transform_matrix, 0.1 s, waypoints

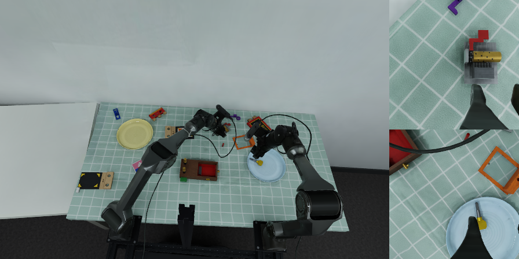R 321 -231 168, 26 19 -95, 81 -58 11, 44. L 475 -86 54, 32 -38 -86, -77 -64 0, 37. Camera -141 30 1025, 53 1 -85, 6 -100 3
right matrix: 0.524 0.810 0.262 0.321 0.797 -0.575 0.185 -0.231 0.301 0.112 -0.947 0.168; gripper: 0.044
left matrix: 0.550 -0.770 0.323 0.475 -0.667 -0.638 -0.385 -0.086 0.502 -0.004 -0.865 0.054; gripper: 0.037

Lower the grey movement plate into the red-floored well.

right matrix: 0.526 0.809 0.262 0.321 0.793 -0.578 0.192 -0.231 0.307 0.106 -0.946 0.167
left matrix: 0.539 -0.778 0.324 0.480 -0.678 -0.628 -0.382 -0.090 0.500 -0.014 -0.866 0.040
